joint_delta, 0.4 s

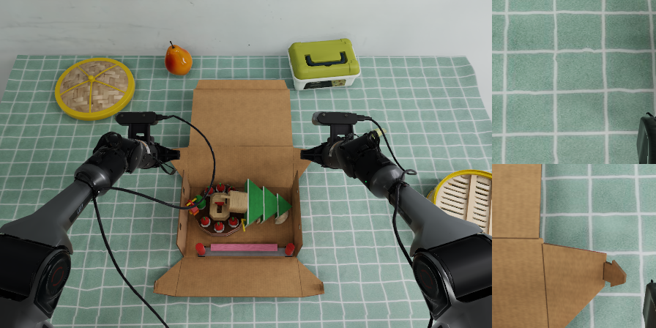R joints 16 104 -70 -11 32 25, 435 -194 86, 49 4 -87, 1 -100 -4, 0. L joints -14 104 -71 6 32 -17, 437 206 82, 47 -5 -88, -3 -100 4, 0. Camera 0 -3 851, 47 0 -88, 0 -100 0

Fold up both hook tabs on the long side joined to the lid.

R501502506492494511500 L503502505505490498500
